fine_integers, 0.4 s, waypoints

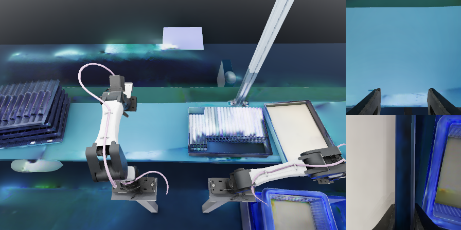R 103 -752 46, 23 -37 -90, -97 -11 -20, 12. L 337 259 368, 48 -1 -88, 0 -100 1, 41. Camera -185 26 1155, 51 2 -86, 2 -100 -2
10329,-75191,4635,21598,-20116,6580,1227,33692,25879,36793,30362,19,7801,4059

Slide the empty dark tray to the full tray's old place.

9971,-75750,10225,22115,-20541,7737,0,33696,25893,36789,30355,-9,7808,4072
